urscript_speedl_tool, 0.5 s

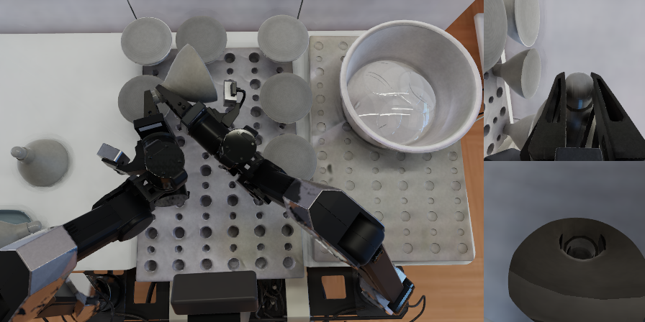R -140 636 257, -75 -17 63, -13 99 12, 31. L -163 635 243, -26 18 95, -7 -98 17, 23. Camera 868, 1 98 20, 100 -1 0

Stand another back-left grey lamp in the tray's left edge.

speedl(in_tool([0.002, 0.005, 0.002, 0.00, 0.00, 0.00]), a=5) # right
rq_move(255) # right
speedl(in_tool([0.000, 0.000, 0.000, 0.00, 0.00, 0.00]), a=5) # left
rq_move(106) # left
